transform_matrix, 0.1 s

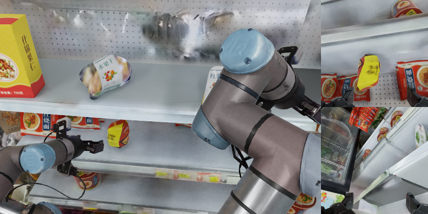R 342 -408 493, 56 -53 -64, 69 73 0, 88. L 377 231 173, 84 3 -54, -2 100 2, 88. Camera -250 -248 877, 76 25 -59, 31 -95 0
right matrix: -0.467 0.687 0.557 0.342 0.441 0.727 -0.526 -0.408 -0.766 0.000 -0.643 0.493; gripper: 0.088
left matrix: -0.536 -0.024 0.844 0.377 0.006 0.999 0.033 0.231 -0.844 0.022 -0.535 0.173; gripper: 0.088

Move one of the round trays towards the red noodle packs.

right matrix: -0.469 0.686 0.556 0.342 0.441 0.728 -0.525 -0.408 -0.765 -0.001 -0.644 0.493
left matrix: -0.621 0.006 0.784 0.371 0.021 1.000 0.008 0.212 -0.784 0.021 -0.621 0.193
